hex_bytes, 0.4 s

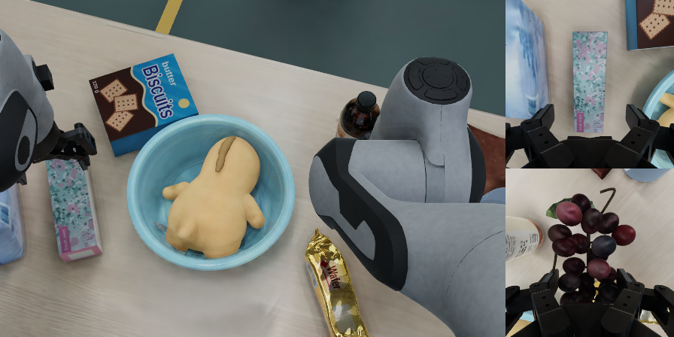R 191 905 364, -1 100 0, 45 0 -89, 67. L -300 890 401, 0 100 0, 96 0 27, 85. Camera 1037, 0 91 41, 100 0 0

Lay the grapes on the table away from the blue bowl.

8FA8479C67FE8095B8AE9800800800800800800000
